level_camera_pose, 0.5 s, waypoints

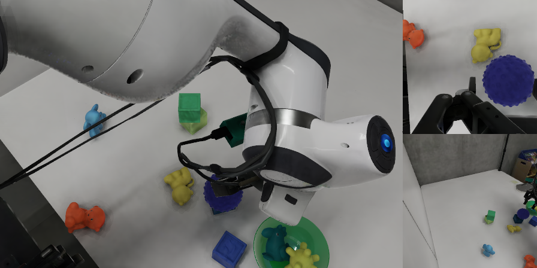R 55 659 313, -46 84 27, 81 28 51, 70. Camera 831, 0 84 54, 100 0 0
R514665328454584527581528551070

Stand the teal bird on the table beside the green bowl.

R546669306473596505595526518070
